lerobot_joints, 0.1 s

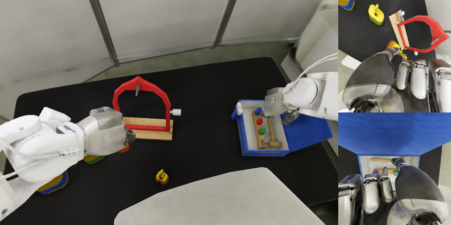R joints 134 -39 -89 92 -109 -4 14, 422 -415 90, -7 -51 -86, -78 -51 37, 27, tips -44 -78 199, -39 -110 198, -20 -77 99, -1 -80 93, 17 -86 82. L joints 147 -53 -58 119 -137 -12 18, 418 131 266, 56 0 -83, 11 -99 7, 15, tips -42 85 194, -42 109 194, -21 76 101, -1 78 95, 16 83 83. Camera 176 45 780, 46 -11 -88, -23 -97 0
{"right_j1.pos": 134.5, "right_j2.pos": -39.3, "right_j3.pos": -89.2, "right_j4.pos": 91.7, "right_j5.pos": -109.0, "right_j6.pos": -4.5, "right_j7.pos": 13.6, "right_grip.pos": 28, "right_thumb_x.pos": -44.0, "right_thumb_y.pos": -77.5, "right_thumb_z.pos": 199.2, "right_index_x.pos": -39.4, "right_index_y.pos": -109.8, "right_index_z.pos": 198.2, "right_middle_x.pos": -19.9, "right_middle_y.pos": -76.7, "right_middle_z.pos": 99.2, "right_ring_x.pos": -0.7, "right_ring_y.pos": -80.0, "right_ring_z.pos": 92.8, "right_little_x.pos": 16.9, "right_little_y.pos": -86.5, "right_little_z.pos": 81.7, "left_j1.pos": 147.3, "left_j2.pos": -52.6, "left_j3.pos": -57.6, "left_j4.pos": 119.4, "left_j5.pos": -137.3, "left_j6.pos": -12.5, "left_j7.pos": 18.3, "left_grip.pos": 16, "left_thumb_x.pos": -42.4, "left_thumb_y.pos": 84.8, "left_thumb_z.pos": 193.6, "left_index_x.pos": -41.7, "left_index_y.pos": 108.8, "left_index_z.pos": 194.4, "left_middle_x.pos": -21.2, "left_middle_y.pos": 75.5, "left_middle_z.pos": 101.0, "left_ring_x.pos": -0.8, "left_ring_y.pos": 77.5, "left_ring_z.pos": 94.8, "left_little_x.pos": 16.4, "left_little_y.pos": 83.3, "left_little_z.pos": 83.3}

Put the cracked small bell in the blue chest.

{"right_j1.pos": 138.5, "right_j2.pos": -38.2, "right_j3.pos": -88.3, "right_j4.pos": 95.2, "right_j5.pos": -106.6, "right_j6.pos": -2.0, "right_j7.pos": 15.1, "right_grip.pos": 31, "right_thumb_x.pos": -43.9, "right_thumb_y.pos": -77.8, "right_thumb_z.pos": 199.2, "right_index_x.pos": -39.4, "right_index_y.pos": -109.7, "right_index_z.pos": 198.2, "right_middle_x.pos": -19.9, "right_middle_y.pos": -76.7, "right_middle_z.pos": 99.2, "right_ring_x.pos": -0.7, "right_ring_y.pos": -79.9, "right_ring_z.pos": 92.8, "right_little_x.pos": 16.9, "right_little_y.pos": -86.5, "right_little_z.pos": 81.7, "left_j1.pos": 147.3, "left_j2.pos": -52.6, "left_j3.pos": -57.6, "left_j4.pos": 119.4, "left_j5.pos": -137.3, "left_j6.pos": -12.5, "left_j7.pos": 18.3, "left_grip.pos": 0, "left_thumb_x.pos": -42.5, "left_thumb_y.pos": 84.7, "left_thumb_z.pos": 193.6, "left_index_x.pos": -41.6, "left_index_y.pos": 108.6, "left_index_z.pos": 194.3, "left_middle_x.pos": -21.2, "left_middle_y.pos": 75.5, "left_middle_z.pos": 101.0, "left_ring_x.pos": -0.8, "left_ring_y.pos": 77.6, "left_ring_z.pos": 94.8, "left_little_x.pos": 16.4, "left_little_y.pos": 83.3, "left_little_z.pos": 83.3}
